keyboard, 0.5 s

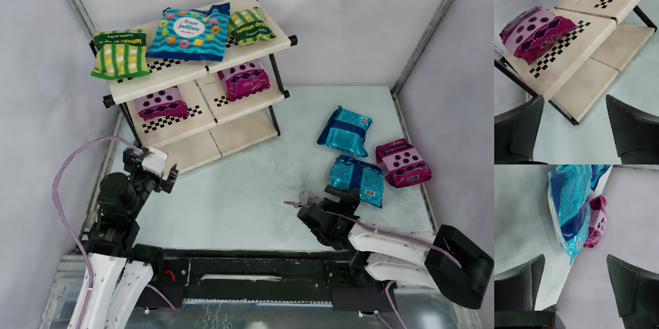R 301 870 377, 38 43 82, 21 -90 38, 83. L -249 679 419, 27 14 95, 88 36 -31, 82. Camera 950, -2 86 51, 100 2 0

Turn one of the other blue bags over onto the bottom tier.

R> f1 s1 k1 L> a30 f1 s7 i1 q1 l15
